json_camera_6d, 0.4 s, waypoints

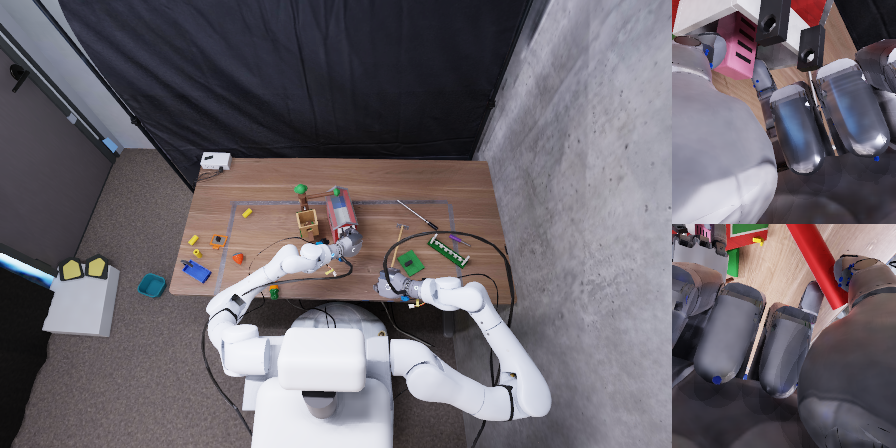R 184 217 1255, 13 -6 99, 94 33 -10, 13, tips -52 -152 231, -51 -173 232, -28 -145 135, -6 -146 132, 13 -153 122. L 46 51 1426, -14 -53 84, 97 -23 2, 20, tips -67 153 215, -69 184 218, -37 152 123, -16 154 122, 3 162 113. Camera 1455, -2 -46 -89
{"right": {"position": [0.184, 0.217, 1.255], "rotation": [0.320, -0.942, -0.101, 0.938, 0.330, -0.103], "gripper": 0.013, "thumb": [-0.052, -0.152, 0.231], "index": [-0.051, -0.173, 0.232], "middle": [-0.028, -0.145, 0.135], "ring": [-0.006, -0.146, 0.132], "little": [0.013, -0.153, 0.122]}, "left": {"position": [0.046, 0.051, 1.426], "rotation": [-0.183, -0.819, -0.544, 0.973, -0.231, 0.020], "gripper": 0.020, "thumb": [-0.067, 0.153, 0.215], "index": [-0.069, 0.184, 0.218], "middle": [-0.037, 0.152, 0.123], "ring": [-0.016, 0.154, 0.122], "little": [0.003, 0.162, 0.113]}}

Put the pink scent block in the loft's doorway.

{"right": {"position": [0.184, 0.217, 1.255], "rotation": [0.313, -0.945, -0.099, 0.942, 0.322, -0.097], "gripper": 0.006, "thumb": [-0.052, -0.151, 0.231], "index": [-0.052, -0.173, 0.232], "middle": [-0.028, -0.145, 0.135], "ring": [-0.006, -0.146, 0.132], "little": [0.013, -0.153, 0.122]}, "left": {"position": [0.046, 0.051, 1.425], "rotation": [-0.176, -0.820, -0.545, 0.974, -0.227, 0.026], "gripper": 0.030, "thumb": [-0.070, 0.148, 0.217], "index": [-0.069, 0.184, 0.218], "middle": [-0.037, 0.152, 0.123], "ring": [-0.016, 0.154, 0.121], "little": [0.003, 0.162, 0.113]}}
